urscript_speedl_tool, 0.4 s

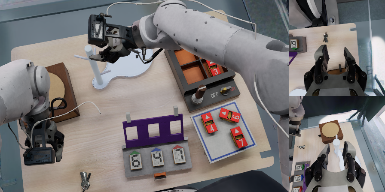R -141 777 398, -86 50 -1, -2 -1 100, 40. L -264 889 121, 9 76 -64, -99 1 -13, 48. Camera 1029, 0 95 32, 100 0 0

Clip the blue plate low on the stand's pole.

speedl(in_tool([0.000, 0.000, 0.029, 0.00, 0.00, 0.00]), a=5) # right
rq_move(171) # right
speedl(in_tool([0.000, -0.001, 0.000, 0.01, -0.01, 0.00]), a=5) # left
rq_move(158) # left
